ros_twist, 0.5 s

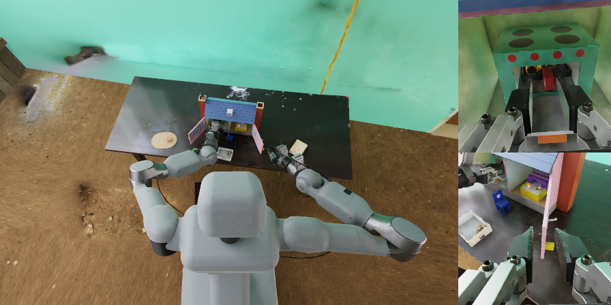R 455 -201 191, 78 38 -50, 44 -90 0, 23. L 728 61 61, 95 -16 -26, -16 -99 0, 23. Camera -142 7 1274, 47 -1 -88, 0 -100 1

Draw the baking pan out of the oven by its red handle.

right_twist: {linear: {x: 0.000, y: 0.000, z: 0.000}, angular: {x: 0.00, y: 0.00, z: 0.00}}
right_gripper: {position: 0.024}
left_twist: {linear: {x: 0.007, y: -0.001, z: -0.001}, angular: {x: 0.01, y: 0.01, z: 0.01}}
left_gripper: {position: 0.003}
